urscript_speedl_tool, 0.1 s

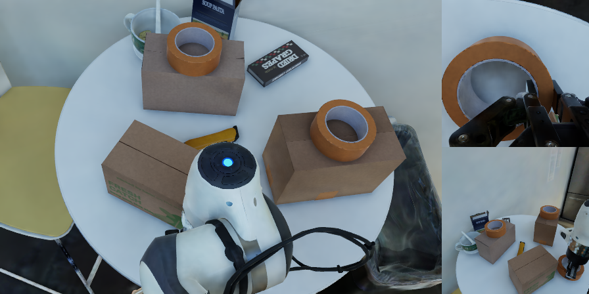R 58 782 242, 0 100 0, -100 0 -8, 19. Camera 824, 10 85 51, 99 -12 0

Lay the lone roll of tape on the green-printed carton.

speedl(in_tool([-0.023, 0.019, -0.188, 0.00, 0.00, 0.00]), a=5)
rq_move(255)
